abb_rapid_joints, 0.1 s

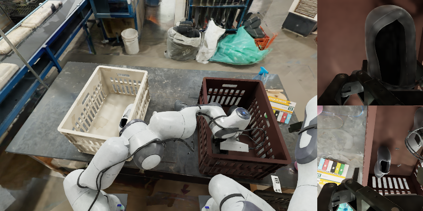R joints -36 -43 -15 -135 3 105 -49, 254 -583 464, 30 0 -95, 0 100 0, 88. L joints -47 46 -24 -75 20 117 -69, 331 -356 141, 0 0 -100, 9 100 0, 68. Camera -113 -7 1112, 61 3 -79, 2 -100 -2
T_ROB_R: MoveAbsJ [-36.4,-42.9,-14.5,-134.9,3.4,104.6,-49.5], vmax, fine, tool0;
T_ROB_R: g_MoveTo 87.8;
T_ROB_L: MoveAbsJ [-46.9,46.3,-24.2,-75.1,20.1,117.0,-69.1], vmax, fine, tool0;
T_ROB_L: g_MoveTo 67.8;

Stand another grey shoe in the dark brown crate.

T_ROB_R: g_MoveTo 88.4;
T_ROB_L: MoveAbsJ [-46.8,45.7,-24.1,-76.9,19.9,118.0,-69.7], vmax, fine, tool0;
T_ROB_L: g_MoveTo 27.8;
